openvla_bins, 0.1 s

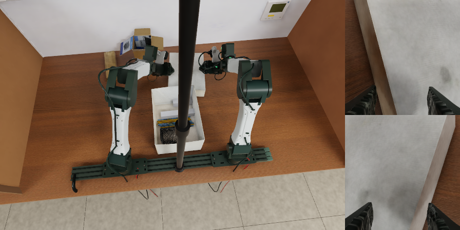R 178 -259 1035, -51 -13 85, 86 -7 51, 51. L -19 -250 1047, 56 -9 82, 83 7 -56, 49. Camera 890, -2 -46 -89

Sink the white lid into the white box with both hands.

126 127 128 129 128 129 137 130 128 128 128 128 128 136
